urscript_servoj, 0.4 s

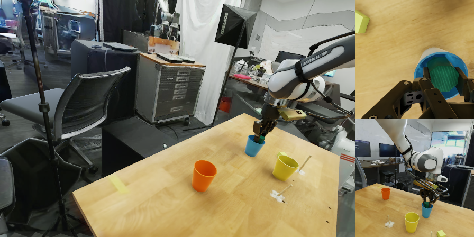R joints -9 50 -10 -86 11 135 -17, 671 -207 95, -3 1 -100, 11 99 0, 38. Camera 374 538 452, 69 -57 -44, -56 -81 19
servoj([-0.1572, 0.8779, -0.1758, -1.5021, 0.1865, 2.3512, -0.2935])
rq_move(146)

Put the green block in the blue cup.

servoj([-0.1589, 0.8977, -0.1700, -1.4962, 0.1926, 2.3879, -0.2922])
rq_move(255)
